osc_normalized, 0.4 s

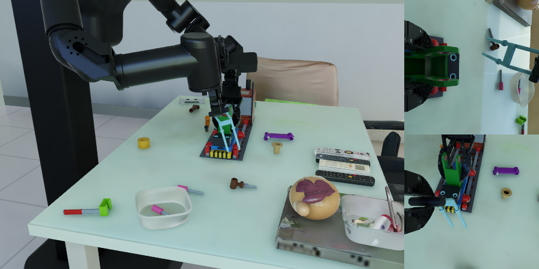R 390 -68 202, 2 53 -85, 22 -83 -51, 15. L 377 91 91, 4 -71 -71, -100 -7 1, 42. Camera 648 -1114 556, -26 89 -37, 96 28 0

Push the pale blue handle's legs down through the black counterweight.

[-0.020, 0.195, 0.087, 0.156, 0.303, 0.044, 1.00, 0.000, 0.000, 0.000, 0.000, 0.000, 0.000, 1.00]
